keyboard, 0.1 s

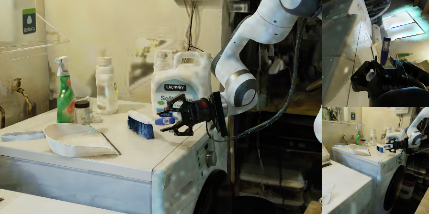R 5 368 1253, -89 14 -45, -23 -96 16, 50. Camera 444, 0 25 97, 100 0 0

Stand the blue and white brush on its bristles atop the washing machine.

> d1 z4
